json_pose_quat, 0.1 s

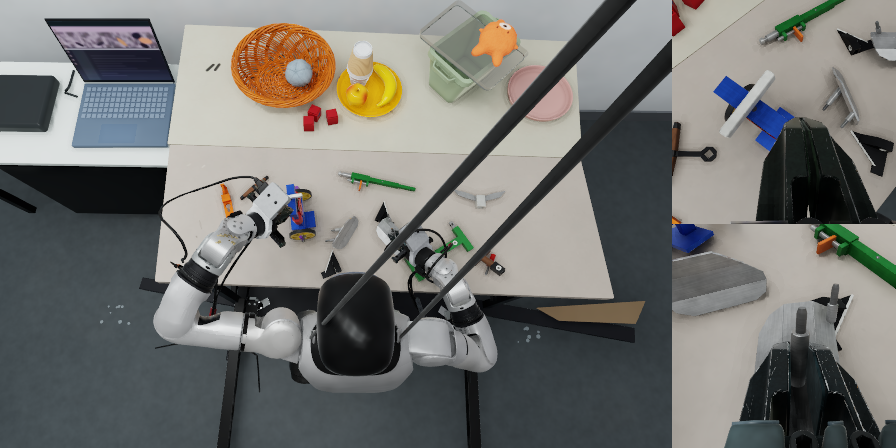R 259 -106 54, 63 57 -53, 65 -76 -3, 8. L 269 139 192, 52 -53 -67, -72 -69 0, 0. Camera -37 39 1046, 31 0 -95, 1 -100 1
{"right": {"position": [0.259, -0.106, 0.054], "rotation": [0.180, -0.821, -0.299, -0.451], "gripper": 0.008}, "left": {"position": [0.269, 0.139, 0.192], "rotation": [0.158, 0.841, -0.358, 0.374], "gripper": 0.000}}

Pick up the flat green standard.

{"right": {"position": [0.283, -0.137, 0.057], "rotation": [0.162, -0.828, -0.263, -0.468], "gripper": 0.000}}
